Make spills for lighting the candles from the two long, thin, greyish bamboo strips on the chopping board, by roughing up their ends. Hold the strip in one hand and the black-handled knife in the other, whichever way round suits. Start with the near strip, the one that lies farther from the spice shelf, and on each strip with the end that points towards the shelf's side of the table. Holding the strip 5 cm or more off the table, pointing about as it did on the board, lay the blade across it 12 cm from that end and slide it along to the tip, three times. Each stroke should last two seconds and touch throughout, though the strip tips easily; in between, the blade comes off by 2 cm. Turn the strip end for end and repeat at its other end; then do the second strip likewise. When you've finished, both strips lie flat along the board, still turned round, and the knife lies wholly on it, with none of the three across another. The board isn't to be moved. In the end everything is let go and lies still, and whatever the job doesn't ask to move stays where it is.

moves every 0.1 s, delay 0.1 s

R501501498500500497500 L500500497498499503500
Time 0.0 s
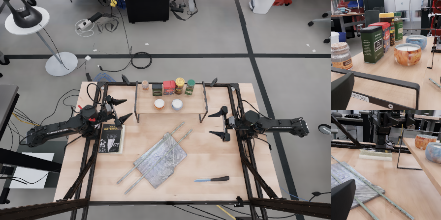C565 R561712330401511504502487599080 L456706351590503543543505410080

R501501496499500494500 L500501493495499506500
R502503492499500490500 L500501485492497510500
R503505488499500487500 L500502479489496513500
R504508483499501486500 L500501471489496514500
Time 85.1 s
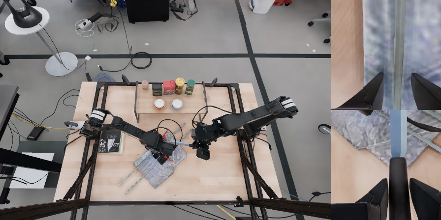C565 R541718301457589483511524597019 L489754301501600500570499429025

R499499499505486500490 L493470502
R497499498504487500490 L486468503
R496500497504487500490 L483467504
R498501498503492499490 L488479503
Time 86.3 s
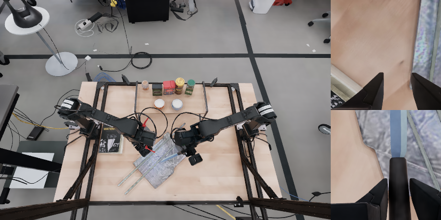C565 R524728294471593478454506589019 L464729308501600500570499429025

R490513495502494500490 L476499505
R490515495502494500490 L470500507
R490517495502494500490 L467500508
R488520494503492500490 L474501506
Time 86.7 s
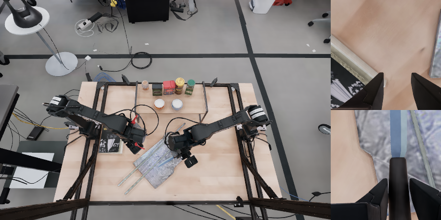C565 R520734292473594479446504584019 L453729310502600500570499429025

R486523493503491500490 L480500505
R486527493504489499490 L489500503
R489527494504490499490 L496500501
R490522496503491500490
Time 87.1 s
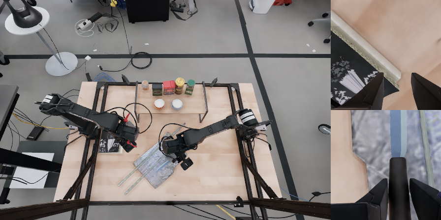C565 R515744290477595479436501576019 L448729312501600500570499429025

R493516497502493500490
R496514498501496500490
R498512498
R499511500
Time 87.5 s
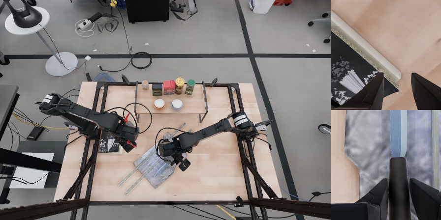C565 R513750289478595480431500572019 L448729312502600500570499429025

R500510499
R499507500
R500506500500499500490
R500504500
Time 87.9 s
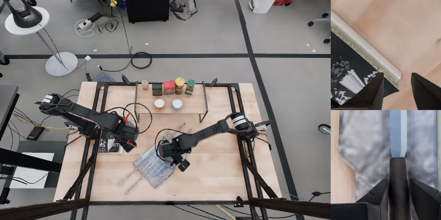C565 R513753289478595480431500572019 L448729312502600500570499429025

R501504499
R500503500
R501505499
R501505500
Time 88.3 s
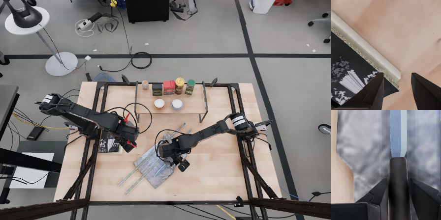C565 R513754289478595479430500572019 L448729312502600500570499429025

R500503500500500500514
R501502501501500500512
R501501500500500500510
R502503500
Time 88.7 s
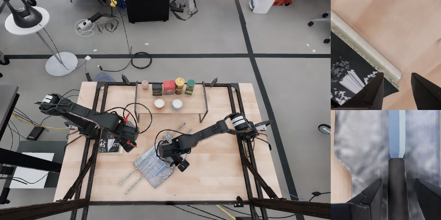C565 R512755289477595480430499572030 L448729312502600500570499429025

R502502500
R502502500
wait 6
R500493500
R500485501
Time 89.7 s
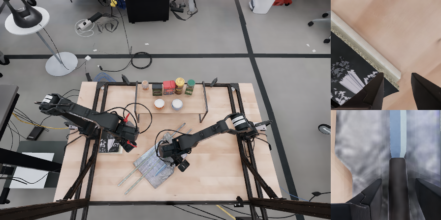C565 R513755289478595479430499572030 L448729312502600500570499429025

R503469504
R505455507
R513449514
R518450520
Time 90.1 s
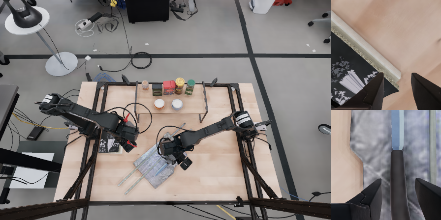C565 R516741291479596479430500572030 L448729312502600500570499429025

R516462517
R510474512
R505488506
R501493502
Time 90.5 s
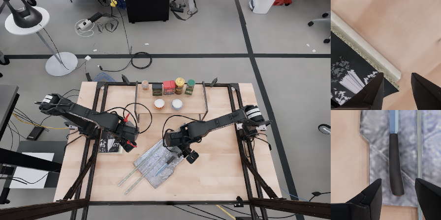C565 R521730297479596479430500572030 L448729312502600500570499429025

R498497501
R498496500
R498496500
R498496501
R499498500
hold
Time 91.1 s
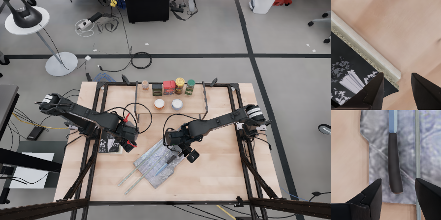C565 R521729297478595479430500572030 L448729312502600500570499429025

hold
hold
hold
hold
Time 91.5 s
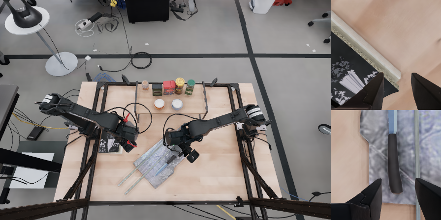C565 R521729297478595479430500572030 L448729312502600500570499429025

hold
hold
hold
hold
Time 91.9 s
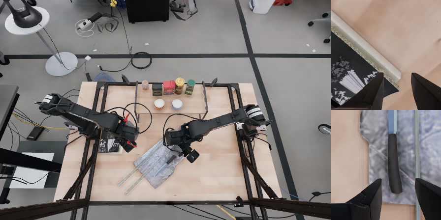C565 R521729297478595479430500572030 L448729312502600500570499429025

hold
hold
hold
hold
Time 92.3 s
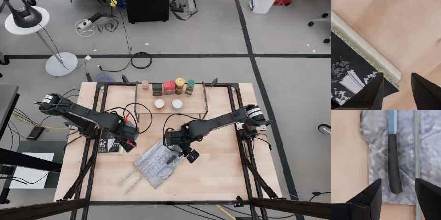C565 R521729297478595479430500572030 L448729312502600500570499429025

done
